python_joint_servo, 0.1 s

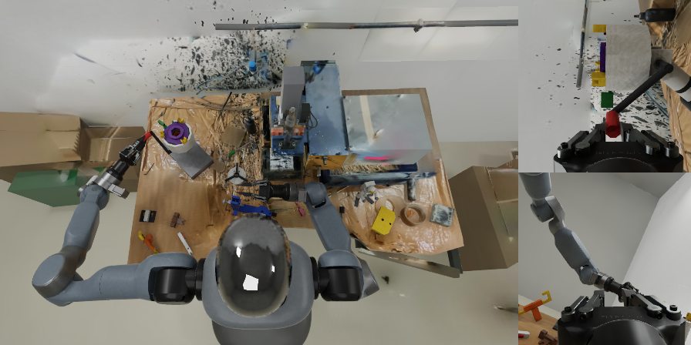R joints -62 67 12 105 19 24 -63, 320 73 241, 3 99 16, 90 -10 43, 25. L joints 67 -12 -10 -76 30 -36 -38, 544 458 229, 85 -52 0, 0 0 -100, 20. Camera -16 -15 1283, 36 1 -93, -1 -100 -1
right.servo_j([-1.082, 1.163, 0.204, 1.840, 0.336, 0.421, -1.101])
right.gripper.move(0.025)
left.servo_j([1.178, -0.204, -0.183, -1.318, 0.531, -0.637, -0.670])
left.gripper.move(0.020)

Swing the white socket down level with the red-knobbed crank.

left.servo_j([1.279, -0.111, -0.189, -1.394, 0.468, -0.579, -0.734])
left.gripper.move(0.003)
